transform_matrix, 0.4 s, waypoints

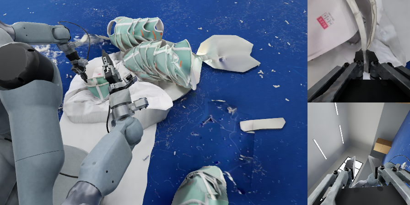R 270 -272 566, 80 47 38, 47 -9 -88, 32. L 487 3 132, -32 -40 -86, -94 24 23, 6. Camera -266 -539 1053, 58 9 -81, 17 -99 1
right matrix: 0.379 0.472 0.796 0.270 -0.879 -0.087 0.469 -0.272 0.291 -0.877 0.382 0.566; gripper: 0.032
left matrix: -0.114 -0.941 -0.318 0.487 -0.881 0.243 -0.405 0.003 0.458 0.234 -0.857 0.132; gripper: 0.006

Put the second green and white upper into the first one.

right matrix: 0.379 0.471 0.797 0.270 -0.879 -0.087 0.469 -0.271 0.290 -0.878 0.381 0.566
left matrix: -0.114 -0.942 -0.316 0.487 -0.882 0.242 -0.404 0.003 0.457 0.233 -0.858 0.131; gripper: 0.026
